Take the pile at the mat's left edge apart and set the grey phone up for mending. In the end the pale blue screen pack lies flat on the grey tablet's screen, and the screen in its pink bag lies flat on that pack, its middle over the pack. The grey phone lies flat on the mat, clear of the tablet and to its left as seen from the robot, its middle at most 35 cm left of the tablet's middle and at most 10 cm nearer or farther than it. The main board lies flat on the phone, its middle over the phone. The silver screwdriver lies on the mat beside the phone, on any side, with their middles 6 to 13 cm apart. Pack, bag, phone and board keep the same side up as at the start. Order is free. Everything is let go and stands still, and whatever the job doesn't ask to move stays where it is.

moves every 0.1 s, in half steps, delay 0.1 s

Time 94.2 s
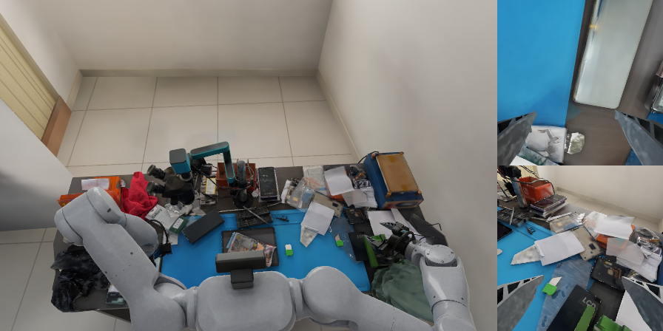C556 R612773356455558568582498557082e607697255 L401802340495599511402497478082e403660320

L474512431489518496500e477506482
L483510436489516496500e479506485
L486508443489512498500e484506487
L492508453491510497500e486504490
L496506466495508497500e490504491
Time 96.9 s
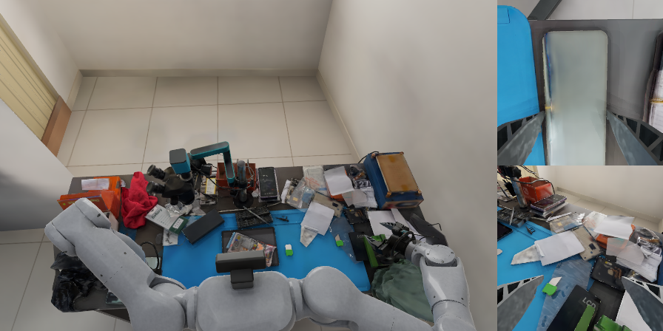C556 R612773356455558568582498557082e607697255 L395811321500600500400500496064e395667317

L515468495
L533460490500496500490
L545460490500494500490
L547464490
L530478495
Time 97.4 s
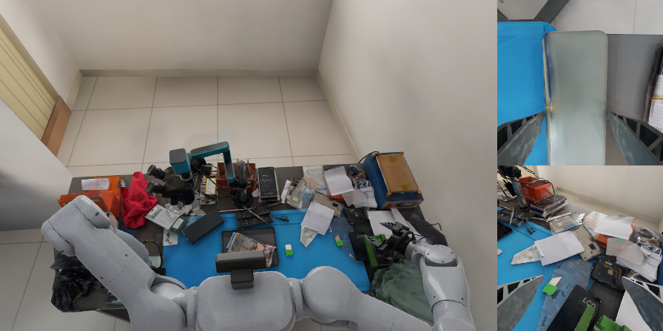C556 R612773356455558568582498557082e607697255 L403802319500600500400500493064e398660315

L512492498
hold
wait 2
L507500505e503500506
L526504524502498502490e514506520
L556510541505500503490e527514540
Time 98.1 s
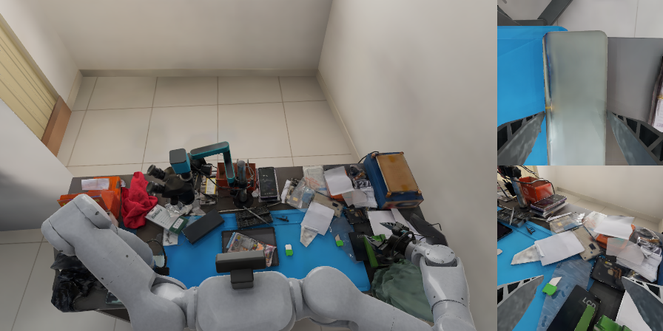C556 R612773356455558568582498557082e607697255 L405802320500600501400500493064e400659316

L587516544e538524556
L609520534e545532563
L623522518e549538563
L622520500497504496490e546538555
L605516484493504495490e538534542
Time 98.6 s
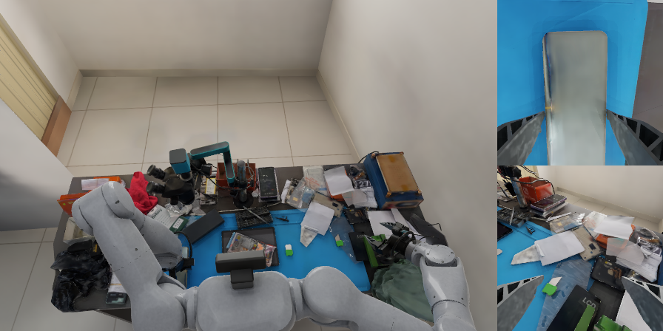C556 R612773356455558568582498557082e607697255 L428805329498600503400498492064e409665328

L568510484495502495490e525522526
L531504493e512510510
L508502497
hold
hold
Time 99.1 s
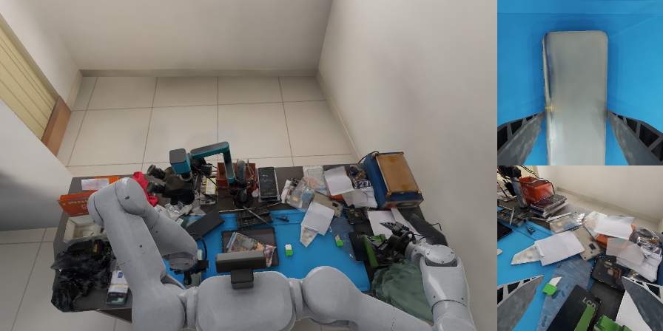C556 R612773356455558568582498557082e607697255 L439807327500600500400500493064e414669334

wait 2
L502508500
L500514500
L500514500
L500512500
L500506500
L500504500
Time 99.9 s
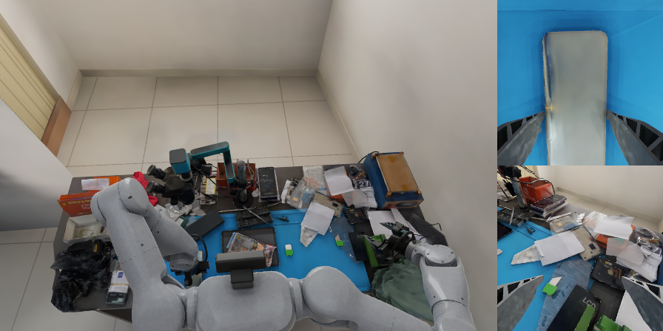C556 R612773356455558568582498557082e607697255 L439810326500600500400500492064e414672335

L500502502500500500514
L500502502500500500513
L500500502500500500511
hold
hold
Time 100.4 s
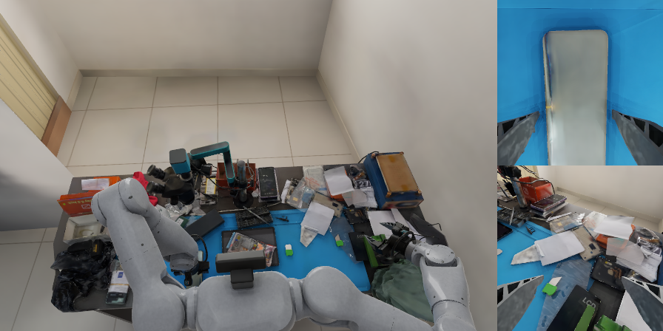C556 R612773356455558568582498557082e607697255 L439810327500600500400500492076e414671335

hold
L500488500
L500476500
L519462505500508500500
L537456512500516502500
L558450521502526500490
L569448523502532500490
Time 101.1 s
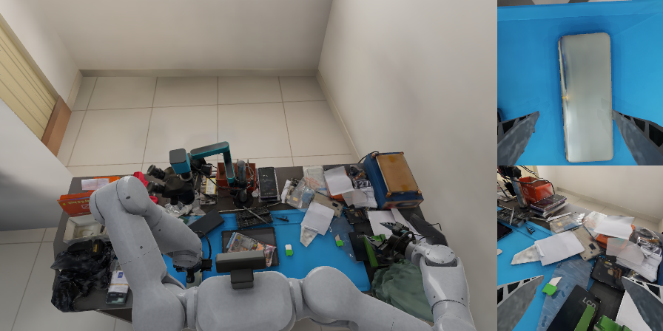C556 R612773356455558568582498557082e607697255 L444803328500600500400500500074e417665333

L565454521502530500494
L558462521502526500500
L533478513500514500500
L512492508
hold
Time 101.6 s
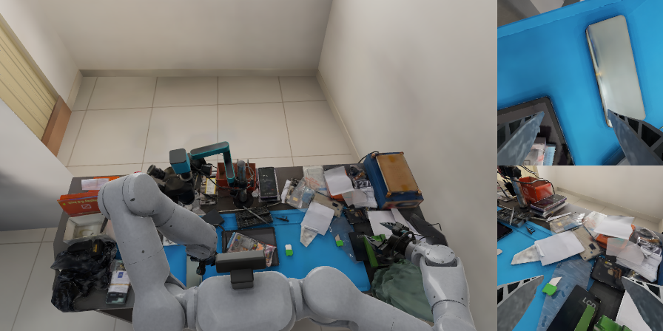C556 R612773356455558568582498557082e607697255 L457794332500600500402500520066e425658332

hold
hold
L506502509500502502500e507502505
L524506534503506506500e529510515
L557514559505512507500e558522529
L598518573505518505500e581534537
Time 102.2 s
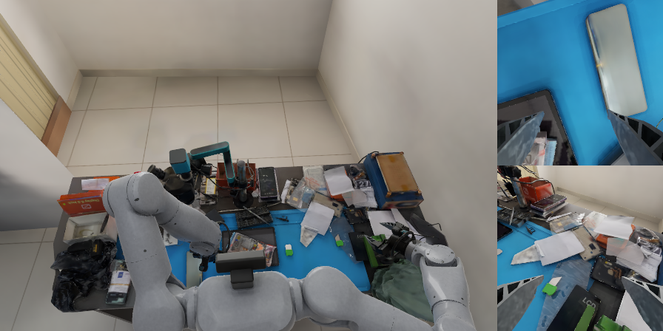C556 R612773356455558568582498557082e607697255 L460795336497600501403497522066e429660334

L639518564502522502500e595544536
L666516543499520496500e598548530
L673510515497518492500e593550521
L649504495495514493500e575542512
L601502487495510493500e548528506
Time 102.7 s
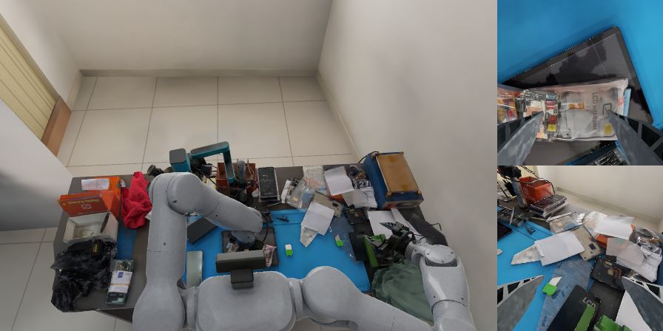C556 R612773356455558568582498557082e607697255 L495798347498600502407497537066e450669341

L543502493497504496500e521514503
L508502499
hold
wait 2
L500510498
L500520498
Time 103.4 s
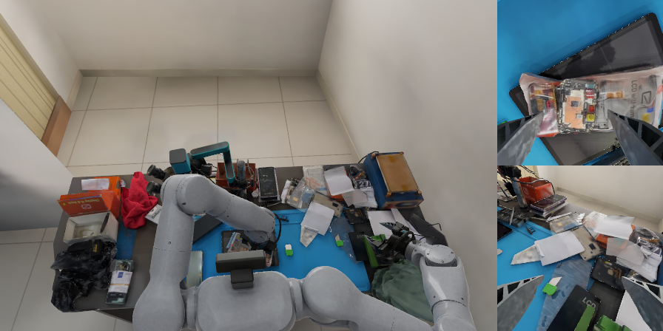C556 R612773356455558568582498557082e607697255 L504798346500600500408500539066e455672341

L498526498
L498526500
L498520500
L500514500
L500508500
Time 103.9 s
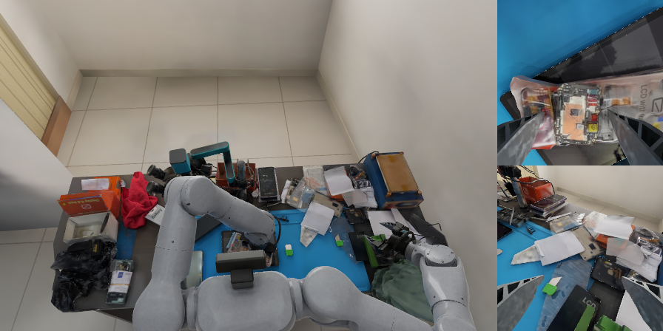C556 R612773356455558568582498557082e607697255 L504803346500600500408500539066e457676342

L500506500
L498502502500500500460
L498502502500500500460
L498500502500500500460
L500500500502500500460
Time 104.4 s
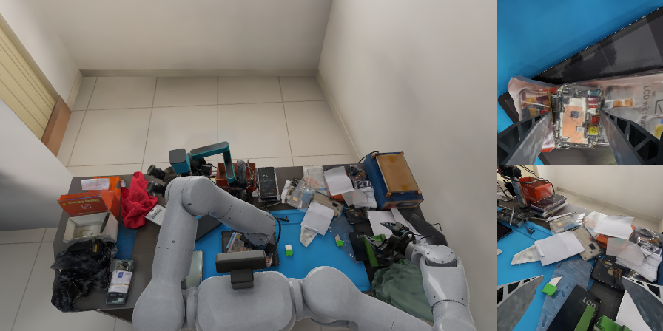C556 R612773356455558568582498557082e607697255 L504804346500600500408500539050e457677343

L500500500502500500460
L500500500500500500460e492506503
L500490500e490498502
L500480500
L483466495500492500490
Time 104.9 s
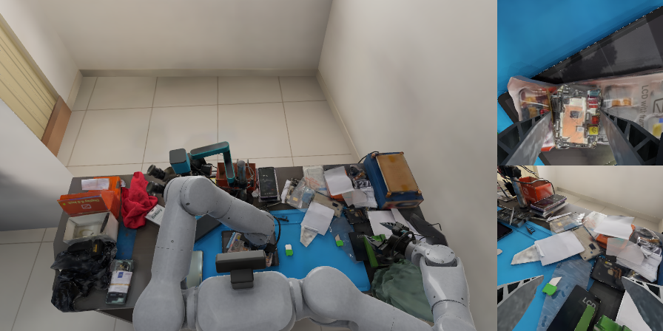C556 R612773356455558568582498557082e607697255 L504803346500600500408500539050e455676343

L464456490500484500490
L453456488500478500490
L451460486502478500490
L470478491502488500490
L491492495
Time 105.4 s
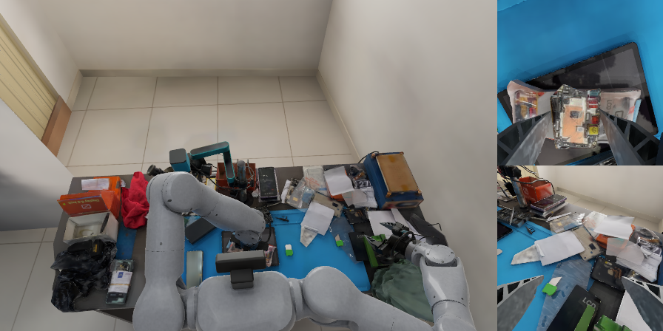C556 R612773356455558568582498557082e607697255 L495794343500600500403500526050e447668341

L500498500
hold
L479502508500496502490e486498500
L424514521505488503490e455498498
L358528526507480507490e418496494
L310536502505472507490e388498485
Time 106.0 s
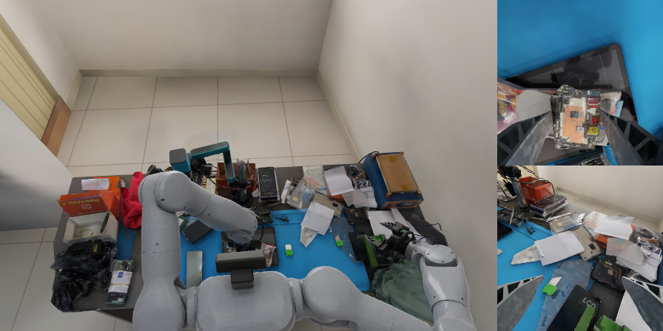C556 R612773356455558568582498557082e607697255 L484796346499600503402498521050e440668340

L299540465503470504490e369504472
L316538422496468501490e368510462
L360532394491470495490e381514455
L410522398490476491490e407514455
L453512427493484493490e442510469
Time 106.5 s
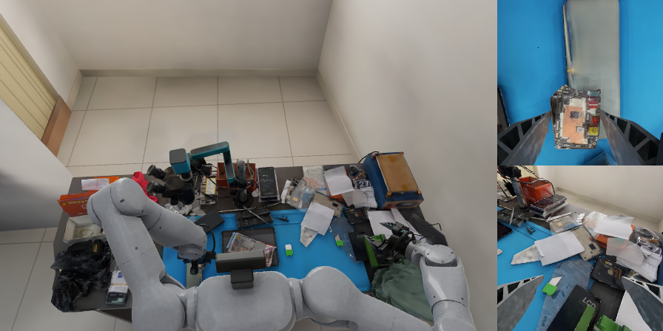C556 R612773356455558568582498557082e607697255 L441805330499600501400499495050e412669332

L482504468497492496490e475504486
L497500492
hold
hold
hold
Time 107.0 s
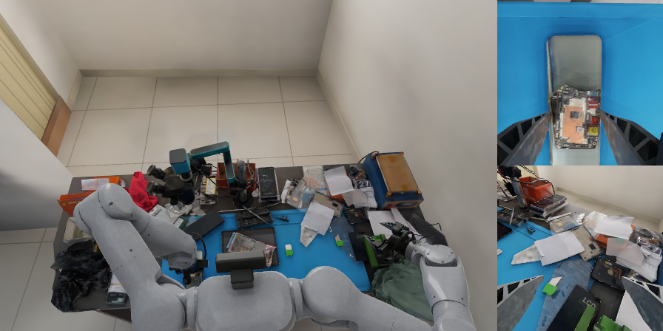C556 R612773356455558568582498557082e607697255 L439805326500600500400500492050e406670329

L502508502
L504518501
L504518501
L502512500
L502508502
L502504502
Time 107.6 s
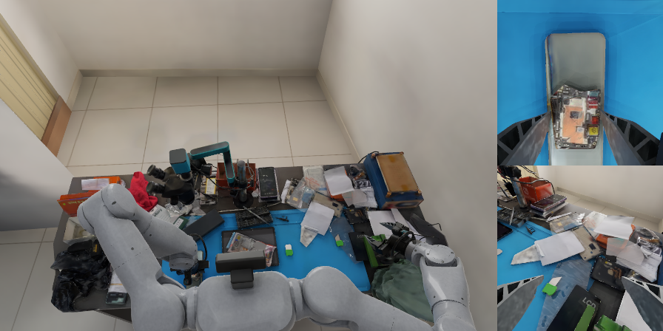C556 R612773356455558568582498557082e607697255 L439808326500600500400500492050e406673331

L500502502500500500514
L500502502500500500513
L500500500500500500511
hold
hold
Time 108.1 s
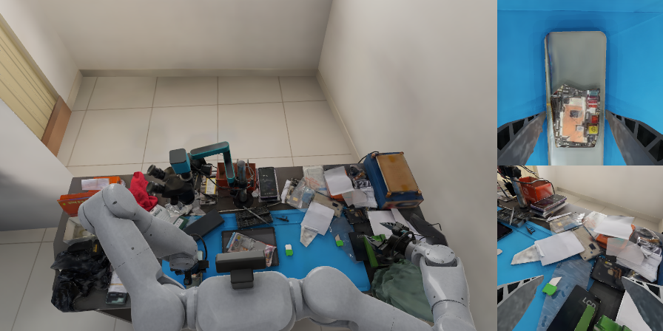C556 R612773356455558568582498557082e607697255 L439809327500600500400500492061e406672330

hold
L500488500
L500476500
L474460502
L448448503
L422440507
L408436508
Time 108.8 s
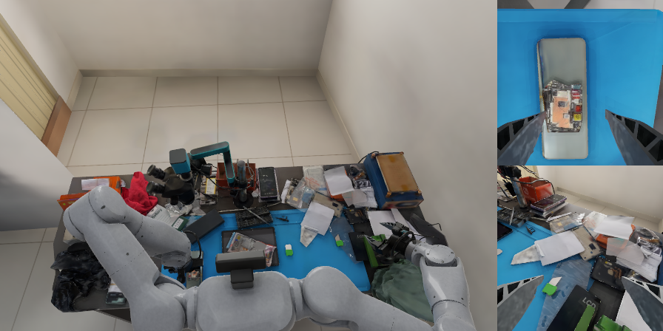C556 R612773356455558568582498557082e607697255 L431799326501600499400501493062e403662321

L400434509502498502521
L398434509502496502521
L408442510505496503512
L419450512505498503500
L454472506
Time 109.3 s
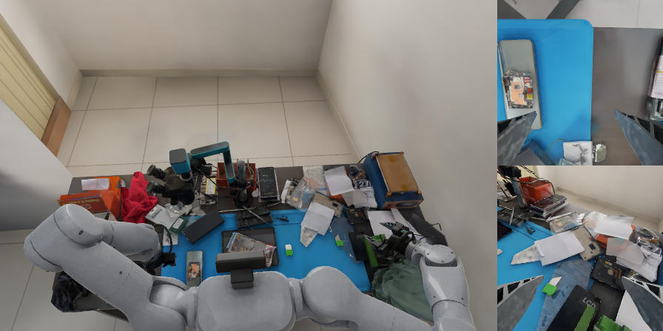C556 R612773356455558568582498557082e607697255 L411785327501600499400501493082e401647303

L479490506
hold
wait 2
R498502502e500500502
R491508508499494496500e504502510
R480516516498486490500e510504521
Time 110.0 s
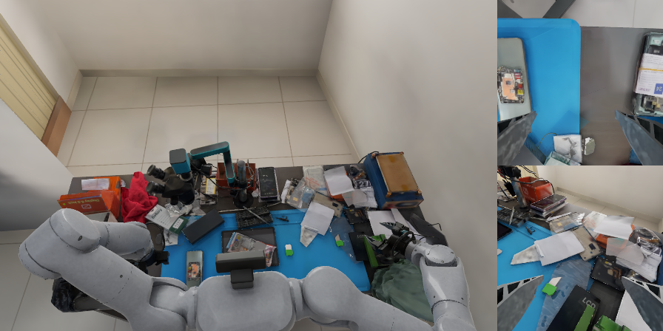C556 R612773356455558567582497558082e608697256 L407783328500600500400500492082e402645299

R468524528500480486500e514506532
R457530536501474484500e516508544
R446534542501468482500e518510556
R437536549502462477500e517510566
R430536554506456475500e517510576
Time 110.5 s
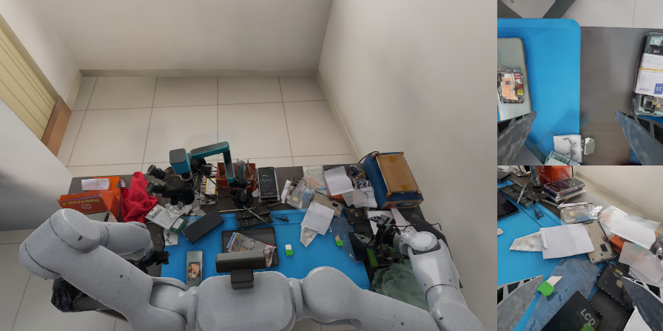C556 R603780363451566557567486573082e610698265 L407783328500600500400500492082e402645299

R421536558509450472500e514508585
R413536561511444470500e510508592
R405534563513440467500e505506599
R397528564517436467500e497504604
R389524562519432468500e490500607
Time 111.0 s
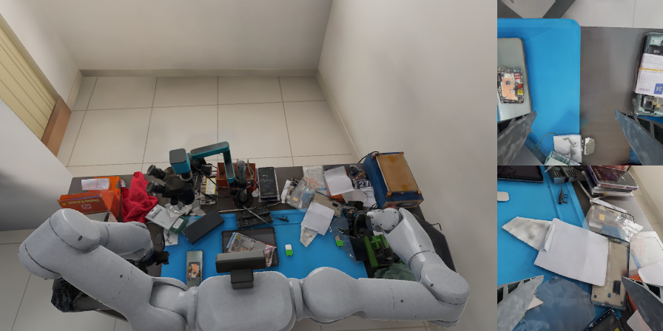C556 R582790379449577539513462592082e612700289 L407783328500600500400500492082e402645299

R379526553519428468500e482500611
R377520549523424470500e472494612
R375506550528420471500e464488612
R372504544528420471500e454486609
R372506532526418471500e447484604
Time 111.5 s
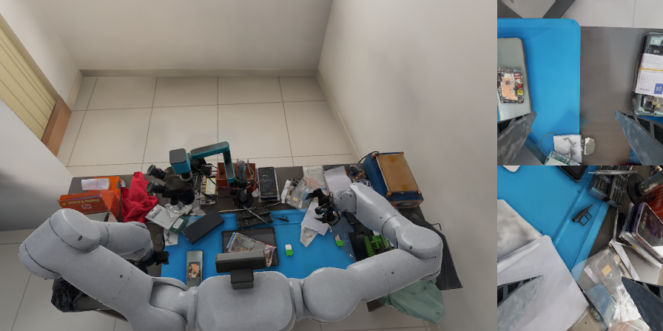C556 R557795390452584524451451572082e607699312 L407783328500600500400500492082e402645299

R372504520524418474500e438482600
R376504513524418476500e433478593
R385504505524418476500e427476583
R392504498522420474500e422476576
R403504492520424474500e420476568
